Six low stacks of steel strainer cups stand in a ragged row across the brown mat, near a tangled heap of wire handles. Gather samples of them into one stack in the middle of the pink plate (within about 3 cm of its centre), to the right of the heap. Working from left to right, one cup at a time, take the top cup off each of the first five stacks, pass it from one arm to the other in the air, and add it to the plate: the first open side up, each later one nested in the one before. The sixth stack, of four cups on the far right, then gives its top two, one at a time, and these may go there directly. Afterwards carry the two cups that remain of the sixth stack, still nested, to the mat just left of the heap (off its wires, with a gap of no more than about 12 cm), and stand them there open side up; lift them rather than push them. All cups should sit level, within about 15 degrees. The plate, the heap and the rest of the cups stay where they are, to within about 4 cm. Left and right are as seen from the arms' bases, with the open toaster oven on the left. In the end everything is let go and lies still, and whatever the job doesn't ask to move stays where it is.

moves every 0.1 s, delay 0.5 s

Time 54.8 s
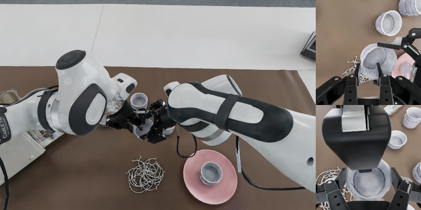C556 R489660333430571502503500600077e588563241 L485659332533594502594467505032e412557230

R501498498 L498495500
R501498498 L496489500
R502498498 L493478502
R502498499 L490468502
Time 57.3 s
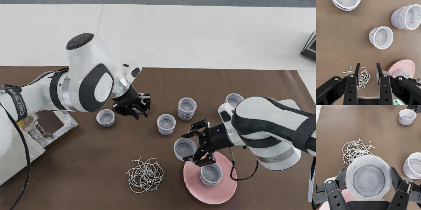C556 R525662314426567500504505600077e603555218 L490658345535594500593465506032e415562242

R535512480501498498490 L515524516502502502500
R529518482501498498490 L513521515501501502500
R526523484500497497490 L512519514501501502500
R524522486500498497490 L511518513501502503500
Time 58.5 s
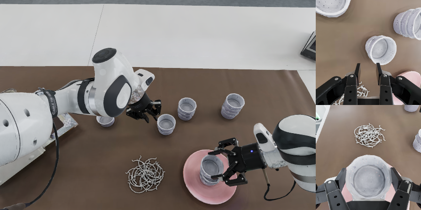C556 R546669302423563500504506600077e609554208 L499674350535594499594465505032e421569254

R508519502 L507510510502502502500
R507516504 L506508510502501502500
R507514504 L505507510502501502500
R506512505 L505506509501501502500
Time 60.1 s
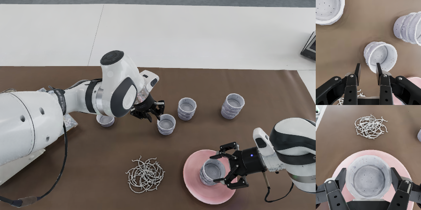C556 R549675301424565498503506600077e608554212 L501679353534594500594466503032e423572258

L498498497
L498498497
L498498497
L498498498
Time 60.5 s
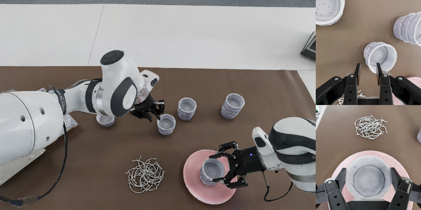C556 R549675301424565498503505600077e608554212 L501679353534594500594466503032e423572258

L498498498
L498498498
L498499499
L498500499
L498501499
L498501499
L498501499
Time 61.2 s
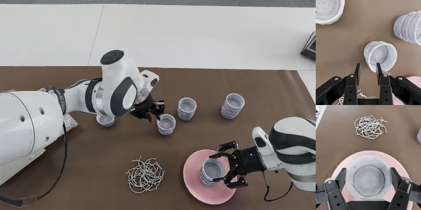C556 R549675301424565498503505600077e608554212 L501678353534594499594466503032e423572258

R501499500 L500507499
R502499501 L502512499
R502503500 L505519500
R501507500 L509525502
R501511500 L511527504
R501515500 L514528506
R501513500 L513522507
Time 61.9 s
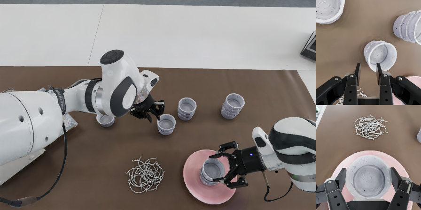C556 R549675301424565498503505600077e608554212 L501678353533594499594467503032e423572258

R500510500 L512516508
R500507500 L510510509
R500504501 L509507509
R500503501502499500514 L508507509503499499468
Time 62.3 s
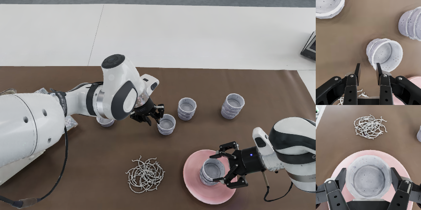C556 R549676301424565499504506600077e608554213 L501683351533594497594467504032e423573259

R500503501502499500512 L508507509503499499468
R500503501502499500512 L508507507502499500469
R500503500501499500508 L506506505501500500485
R499502500 L504504504
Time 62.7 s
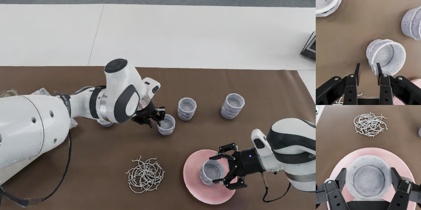C556 R549678301424565498504507600077e607554215 L502686350533594497595468504032e424574260

R499501500 L502504503
L501504502
L500504501
L500504501
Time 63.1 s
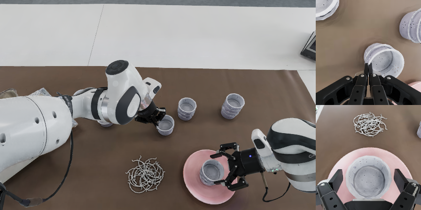C556 R549678301424565499503506600089e607554215 L503686352533594500594467504004e424575260

L499504500
L499504500
R502490501 L499499499
R506480501 L499494499
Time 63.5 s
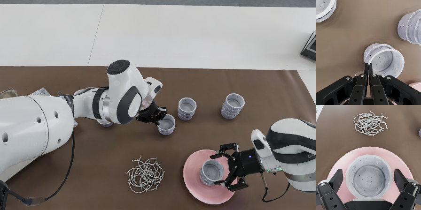C556 R549679301424565499503506600088e607554215 L504686353533594500594467503003e425575261

R504466505501500499500 L499490499
R503454506 L499486499
R502449505 L499484499
R492452507500500498500 L498480499
R484459509 L498477498
R476466511499499497500 L497474496
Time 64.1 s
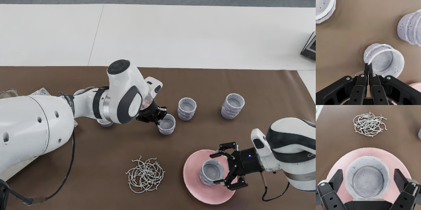C556 R549678302424565499503505600088e607554215 L504686353533594500594467503003e425575261

R481477506498498496500 L496476495
R480480510498498495500 L494470492
R479482515499499495500 L491464489499499501497
R475481521499500495500 L489457487
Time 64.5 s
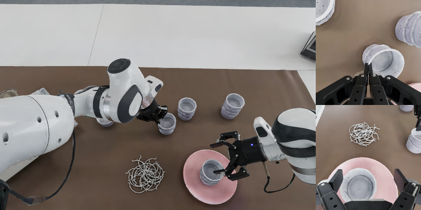C556 R547666308424565502504503600088e608554210 L505685354534594501594466503003e425575261

R481488517498500495500 L489461487
R479490519498499495500 L483461480
R477490521498499494500 L478462475
R473487525498499494500 L473462469499499501497
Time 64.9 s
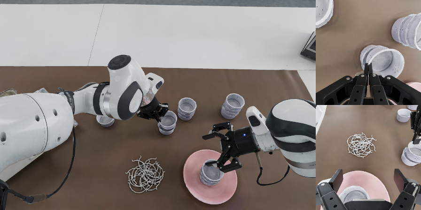C556 R539658311424565502504502600088e607554209 L506682355534594501594466504003e425575261

R479491520498500495500 L474468470
R476494520499500495500 L470471464
R474497521499500495500 L468474460
R468497523499500494500 L465475455498498500497
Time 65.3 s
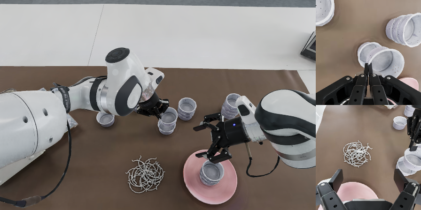C556 R531652316424565502504501600088e606554212 L506675354534594502594466504003e424572257

R476498519499500494500 L471478461
R476502518499500495500 L474478461
R478504517499500495500 L476479464498499498497
R479505516499500495500 L478480466498499498497
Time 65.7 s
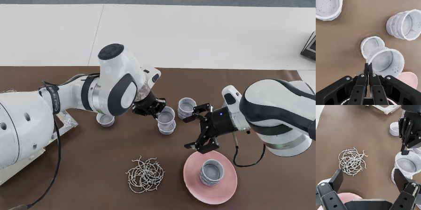C556 R522648322425566502503501600088e603555217 L502669350533594503594467504003e421568252

R481505514499500495500 L479481468498499498497
R484504513499500495500 L481482470498499497497
R491503510499500496500 L484484473498500497497
R494503509499501496500 L485485475498500497497
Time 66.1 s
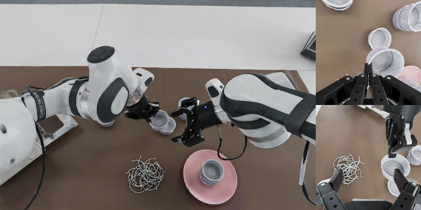C556 R512647327426567502503500600088e600556224 L496666344531595503595469505003e418563245

R496503508499501496500 L486486477498500497497
R496502508500501496500 L487486477498500497497
R495502507500500496500 L487485478498501497497
R495502507500500496500 L487485477498501497497
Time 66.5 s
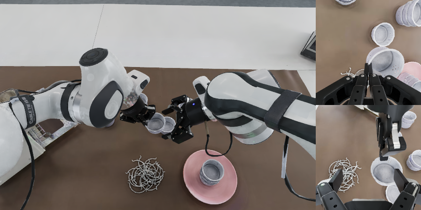C556 R505649330427568502503500600088e597557229 L492664340530595503595470506003e416561240

R495502507499500496500 L487485477499501497497
R498502507499501496500 L488485478499501497497
R501501506499501496500 L489486479498501497497
R503501505499501496500 L490487481498501497497
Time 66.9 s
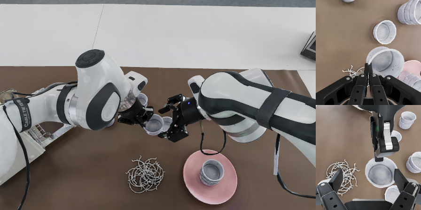C556 R502649331427568502503500600088e596558231 L491663338530595503595470507003e416560238

R504500504500501496500 L490488482498501497497
R505500504500500496500 L490488482498501497497
R505500503500500496500 L491488483498501497497
R504499503499500497500 L492487485499501497497
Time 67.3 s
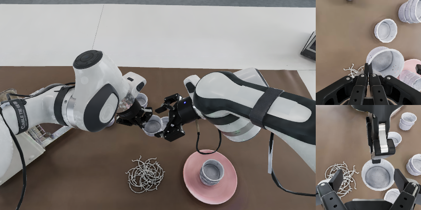C556 R500650332427568502503500600088e595558232 L490663337530595504595470507003e415560237

R503500502 L494487490
R502500501 L497489494
R502501501 L499493497
R502501500 L501498500
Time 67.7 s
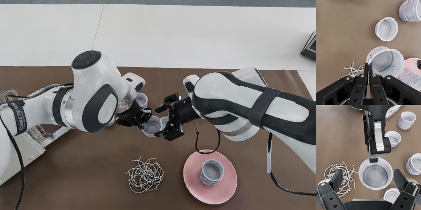C556 R500650332428569502503500600088e595558233 L489663335530595502595470507003e415559235

L502501502
L503503503
L503503504
L503503504
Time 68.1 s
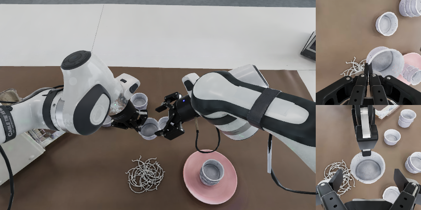C556 R501650333429571502504500600088e595558233 L487660332532595502594468507003e413558231

L503503504
L503503504
L503502504
L503502504
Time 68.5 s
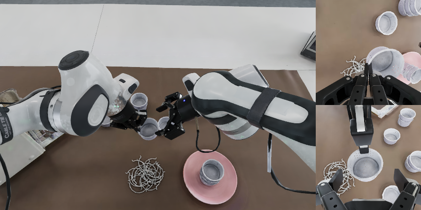C556 R501650333429571502504501600088e595559233 L487659331532595502594468507003e413557230

L503500504
L503499504
L503498504
L502499503
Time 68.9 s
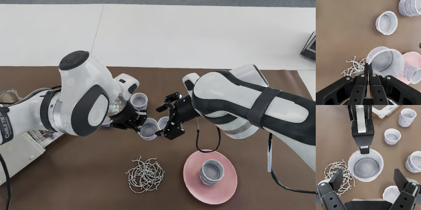C556 R501650333429571502503501600088e595559233 L487659331532595502594468507003e413557230

L501499502
hold
hold
hold
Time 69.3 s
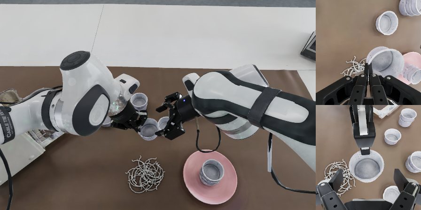C556 R501650333429571502503501600088e595559233 L487660332532595501594468507003e413558231

hold
R495505500
R490510500
R483518500
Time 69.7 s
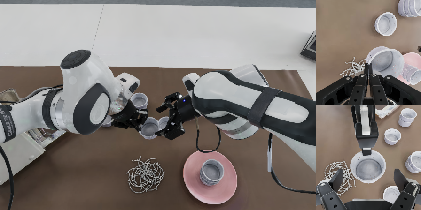C556 R501650333429571501503501600088e594559233 L487659332533594502594467507003e413558231

R477524502
R476525504
R476523505
R482515506502502501500
R487507506502502502500
R491502505502502502500
R493499504502502502500
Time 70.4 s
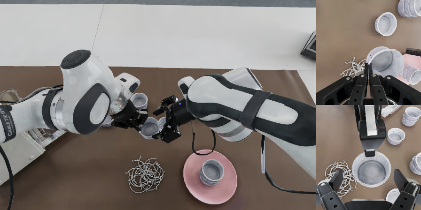C556 R498654331430571500502502600088e593559235 L487659332533594502594467507003e413558231

R494500504502502502500
R494500503502502502500
R495501502502502502460
R497502501501501501460
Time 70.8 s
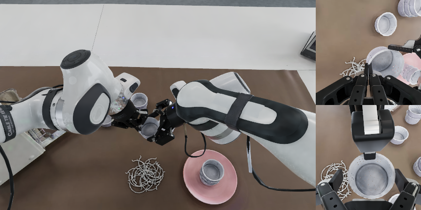C556 R494659332431572499502502600088e591561239 L487659332533594502594467507003e413558231

R499502501500501501460
R500502499500500500460
R501502499499500500460
R501502499499500500460
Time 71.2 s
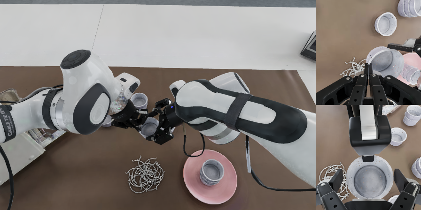C556 R493658332430571501502501600088e591561239 L487659332533594502594467507003e413558231

R501502499
R501502499
R501502499
R501502499
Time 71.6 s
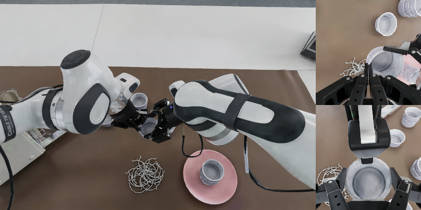C556 R492658333429571502503500600076e590561239 L487660332533595502594467507003e413558232

R501502499 L501500499500500500529
L501500499501500500529
L501499499501500500529
L500500498500500500516
R500495500 L498501498
R499492500 L498501498
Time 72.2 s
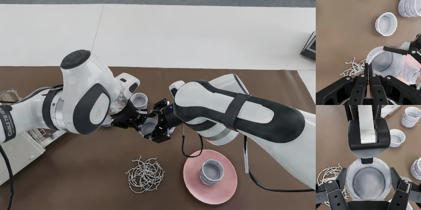C556 R492659333429571502503500600076e590561239 L487660332533595502594467507003e413558232

R499492500 L498501498
R499493500 L498501498
R500494499 L498501498
R501496498 L498501498
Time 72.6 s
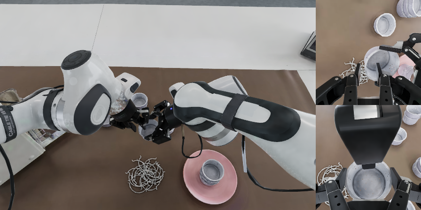C556 R493661333430571501504501600076e590562240 L488659333533594502594467506032e413558232

R502497498 L498500498
R502498498 L498500499
R502499498 L495491500
R502500498 L493483501
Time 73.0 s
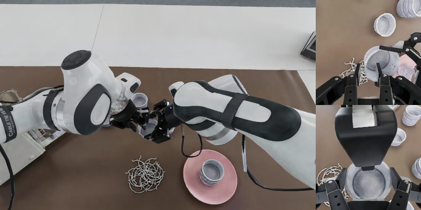C556 R492660333429571502503501600076e590562240 L488659333533594502594467506032e413558232

R502501498 L488470502
R502501498 L485458502
R511501494 L488452509
R519501489 L492451515
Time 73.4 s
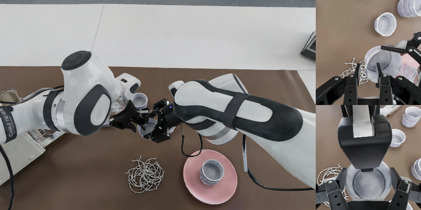C556 R492659333429571502503501600076e590562240 L488660333533594502594467506032e413558231

R531500483500500501490 L506469524500502501500
R540498479500500502490 L518487531
R541497478 L524503534499502502500
R544496477500500503490 L530515538498501503500
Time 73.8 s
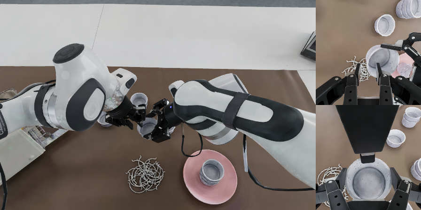C556 R492659333429571502503501600076e590561239 L485653333533594503594467507032e412557229

R544496475500501503490 L534521540498501503500
R544497475500501503490 L536523541498501503500
R545497475 L537522543
R545497475500500503490 L538521544
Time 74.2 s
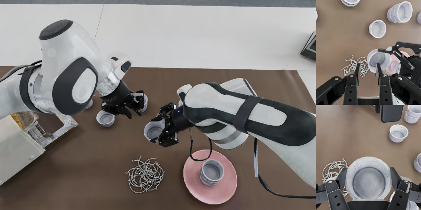C556 R499660329429570501503502600076e593559235 L486642337535594504593465506032e411557229

R544496475500500503490 L537520543
R544496476500500503490 L537520543
R544496476500501503490 L537521543
R543496476500501503490 L536521542
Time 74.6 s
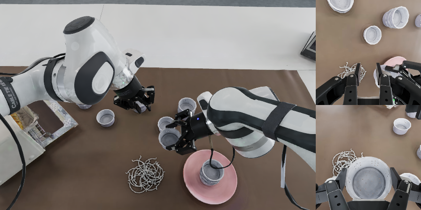C556 R512659322427569501503503600076e598556226 L494646344535594502594465505032e415561239

R544496476 L535524541500501503500
R545496476501500502490 L534527539
R545497476 L533528538
R534498482 L524522530
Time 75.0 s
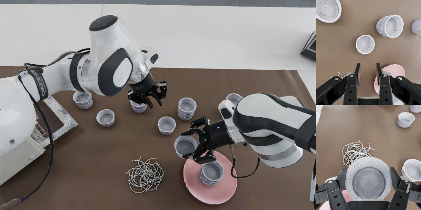C556 R525659315426567499503504600076e603555217 L504651353535594501594465505032e420567251

R528506486501499499490 L520524526
R523513489 L515525521500499503500
R521519491 L513525518501499503500
R520519493 L512524517501499503500
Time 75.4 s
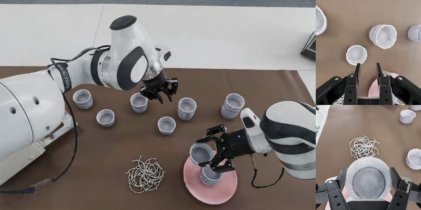C556 R537659308423564500504505600076e607554209 L513657361535594501594465503032e426575260

R518516495 L510521516501499504500
R514510499 L508516516502499503500
R510509501 L506514515502499503500
R508510503 L504514513502499503500
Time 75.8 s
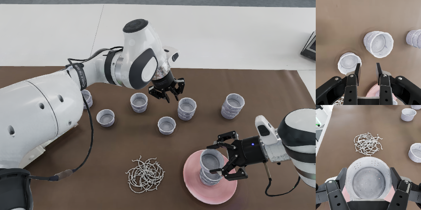C556 R544660303422562500504505600076e609555203 L519663366535594500594465503032e430583267

R507511503 L504514513502499503500
R507513505 L504515513502499503500
R507515506 L505516513502499503500
R506515508 L505516513503499503500
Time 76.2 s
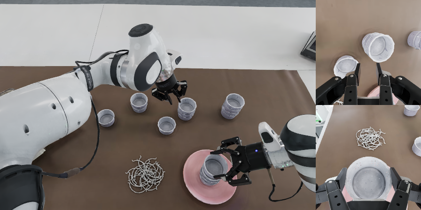C556 R547664301422562500504505600076e610555203 L522667367535594499594465503032e432586269

R505513509 L504514513503499503500
R505511510 L503511513503499503500
R504510511 L502509513503499503500
R504509511 L502508514503499503500
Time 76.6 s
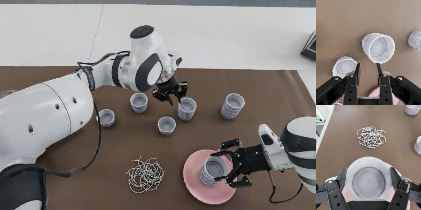C556 R547666299422562499503505600076e610555203 L523669367535594499594465503032e433588270

R504509511 L502508513503499503500
R504508511 L503507511502499502500
R502505509 L503505508
R500502508 L502502506
